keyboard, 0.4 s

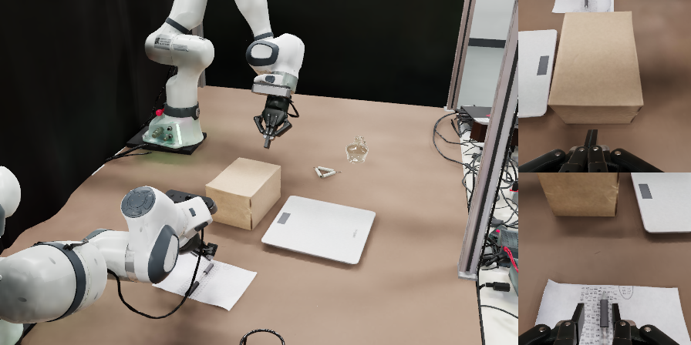R -139 789 1078, 26 77 58, 91 0 -40, 32. L 26 706 1539, -25 81 -53, -91 0 42, 0. Camera 852, 0 46 89, 100 0 0

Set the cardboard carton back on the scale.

R> r12 L> d2 f1 w1
